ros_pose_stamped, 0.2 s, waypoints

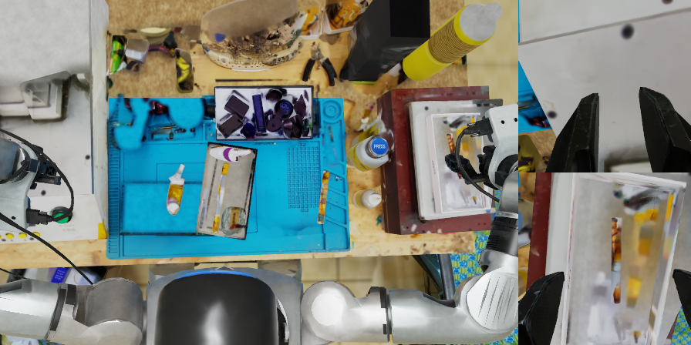R 228 -403 176, 33 6 -94, 17 -98 0, 70. L 205 279 153, -1 1 -100, 15 99 0, 22. Camera 146 -1 901, 7 -8 -99, -1 -100 8
right_pose: {position: {x: 0.2280, y: -0.4030, z: 0.1757}, orientation: {x: -0.982, y: -0.086, z: -0.170, w: 0.014}}
right_gripper: {position: 0.0697}
left_pose: {position: {x: 0.2052, y: 0.2795, z: 0.1533}, orientation: {x: -0.076, y: -0.997, z: -0.002, w: 0.006}}
left_gripper: {position: 0.0220}

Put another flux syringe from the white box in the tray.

right_pose: {position: {x: 0.2272, y: -0.4061, z: 0.1487}, orientation: {x: -0.982, y: -0.080, z: -0.171, w: 0.013}}
right_gripper: {position: 0.0284}
left_pose: {position: {x: 0.2052, y: 0.2796, z: 0.1533}, orientation: {x: -0.076, y: -0.997, z: -0.003, w: 0.006}}
left_gripper: {position: 0.0227}
